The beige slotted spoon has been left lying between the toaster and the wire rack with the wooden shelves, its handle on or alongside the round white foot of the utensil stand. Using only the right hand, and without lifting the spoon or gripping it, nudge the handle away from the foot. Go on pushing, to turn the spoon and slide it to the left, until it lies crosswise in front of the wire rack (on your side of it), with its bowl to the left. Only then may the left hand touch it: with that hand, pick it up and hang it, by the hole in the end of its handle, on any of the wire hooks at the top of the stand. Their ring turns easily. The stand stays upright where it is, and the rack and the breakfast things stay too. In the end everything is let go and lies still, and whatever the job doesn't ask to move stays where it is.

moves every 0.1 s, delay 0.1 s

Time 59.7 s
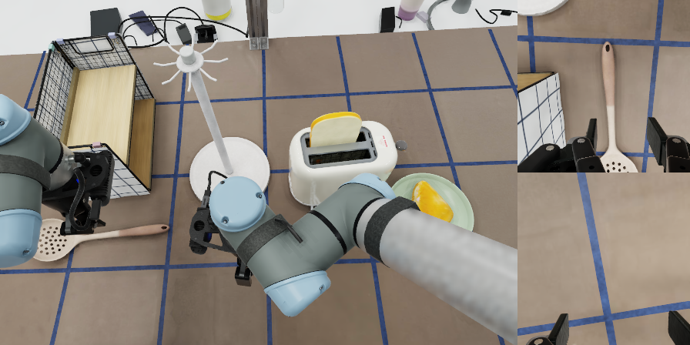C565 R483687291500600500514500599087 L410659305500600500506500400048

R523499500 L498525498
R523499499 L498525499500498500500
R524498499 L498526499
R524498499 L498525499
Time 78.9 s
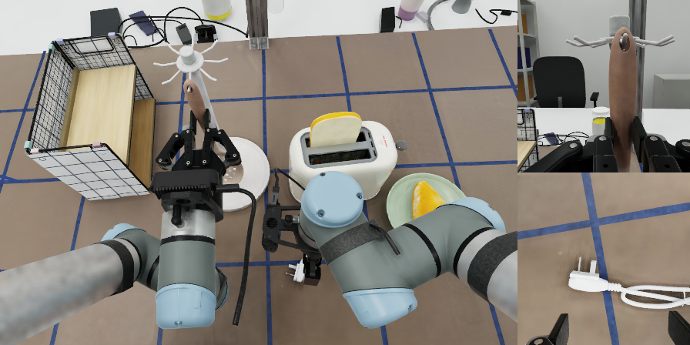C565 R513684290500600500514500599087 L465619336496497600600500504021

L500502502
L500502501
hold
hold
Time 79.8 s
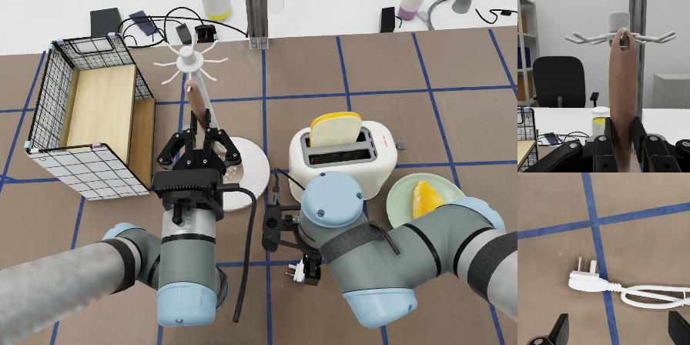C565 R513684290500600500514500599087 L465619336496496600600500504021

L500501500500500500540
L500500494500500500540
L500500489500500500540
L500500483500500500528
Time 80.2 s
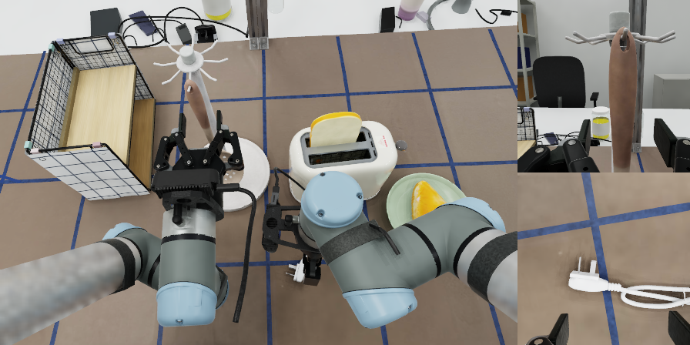C565 R513684290500600500514500599087 L465620336496497600600500504061

L501499480500500500527
L501499483500500500518
L501498484
L500498485
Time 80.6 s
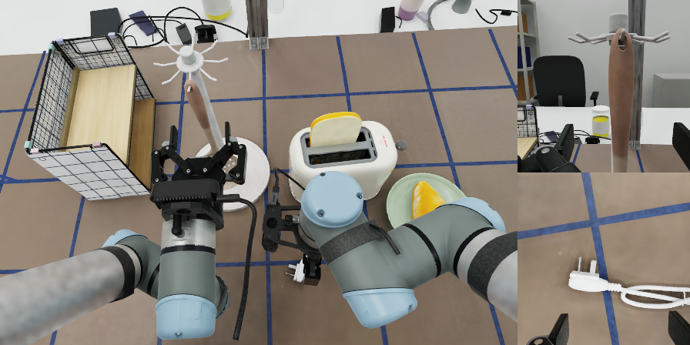C565 R513684290500600500514500599087 L465620332496497600600500504087

L500497485
L500497485
L500497486
L500497487
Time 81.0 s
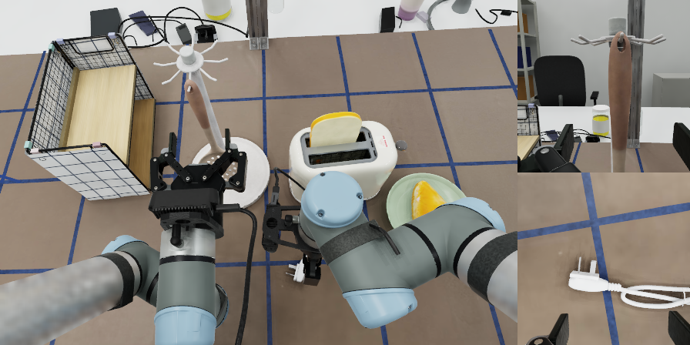C565 R513684290500600500514500599087 L465619328496497600600500504087

L500497488
L500498490
L500493490
L500488489
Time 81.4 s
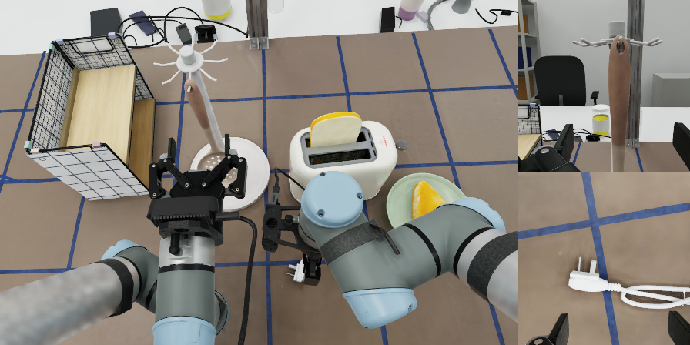C565 R513684290500600500514500599087 L466619326496497600600500504087

L500484488
L500485490
L500488493
L500492495
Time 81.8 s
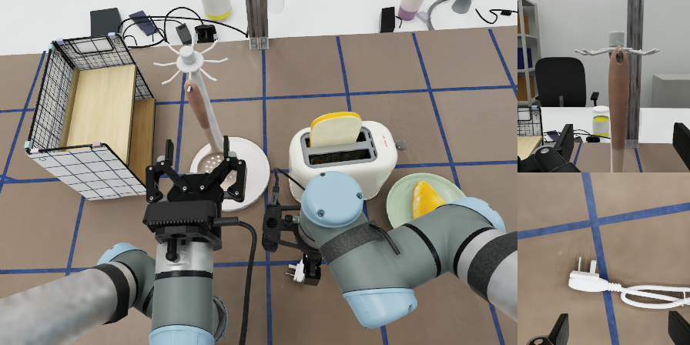C565 R513684290500600500514500599087 L466616324496497600600499504087

L500496497
L500498498
hold
hold
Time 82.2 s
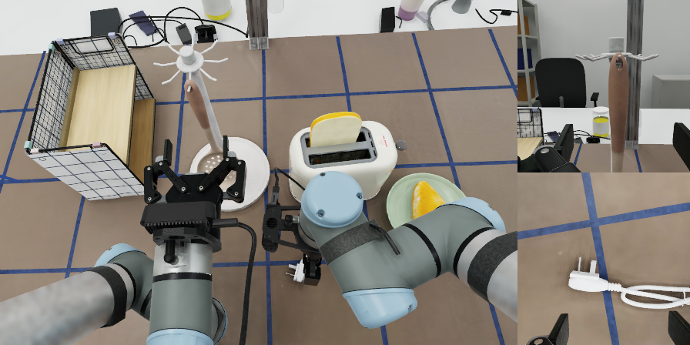C565 R513684290500600500514500599087 L466614323496497600600499504087

hold
hold
hold
hold
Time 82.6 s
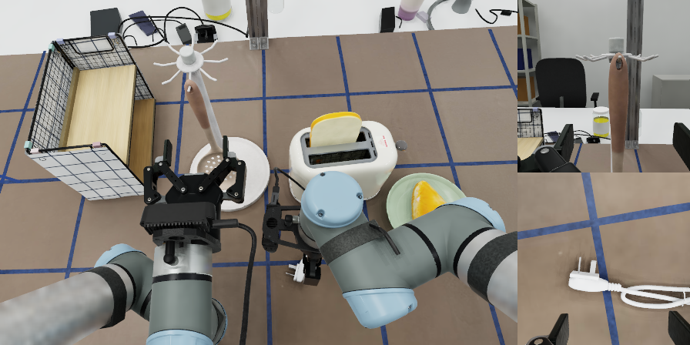C565 R513684290500600500514500599087 L466614323496497600600500504087

hold
hold
hold
hold
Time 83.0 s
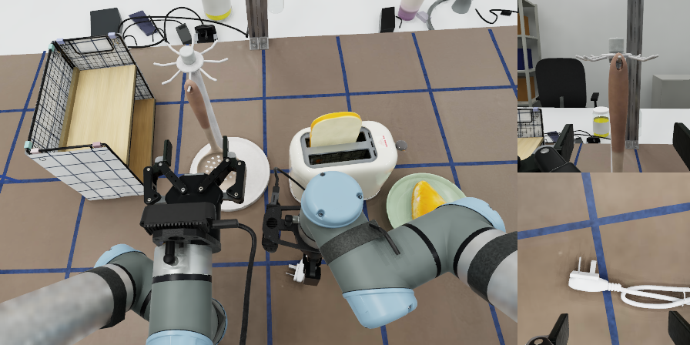C565 R513684290500600500514500599087 L466614323496497600600500504087

hold
hold
hold
hold
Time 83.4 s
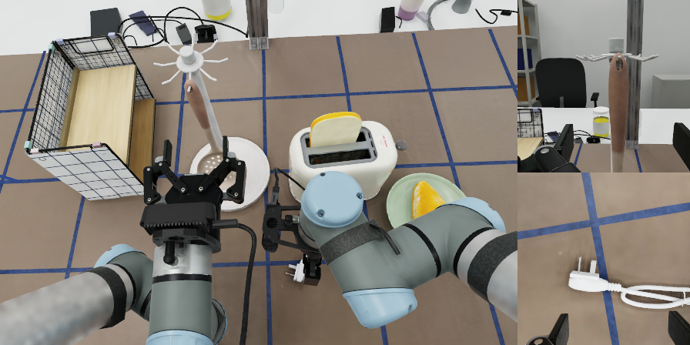C565 R513684290500600500514500599087 L466614323496497600600500504087

done
